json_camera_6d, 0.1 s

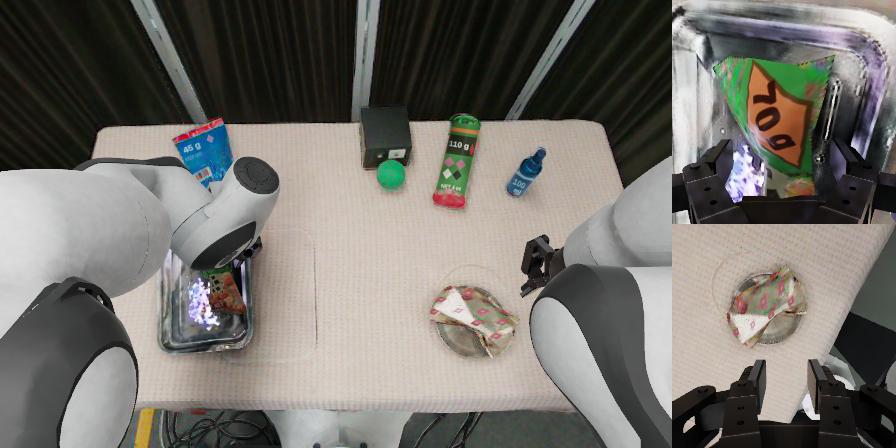R 273 104 584, -1 42 91, 42 83 -38, 30. L -238 80 884, -39 46 80, 88 -7 47, 68. Camera 879, 1 -39 -92
{"right": {"position": [0.273, 0.104, 0.584], "rotation": [0.907, -0.380, 0.183, 0.421, 0.825, -0.376], "gripper": 0.030}, "left": {"position": [-0.238, 0.080, 0.884], "rotation": [-0.273, -0.886, 0.375, 0.881, -0.075, 0.466], "gripper": 0.068}}

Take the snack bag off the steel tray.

{"right": {"position": [0.273, 0.104, 0.584], "rotation": [0.907, -0.380, 0.183, 0.421, 0.825, -0.376], "gripper": 0.030}, "left": {"position": [-0.237, 0.078, 0.884], "rotation": [-0.285, -0.882, 0.375, 0.880, -0.086, 0.468], "gripper": 0.069}}
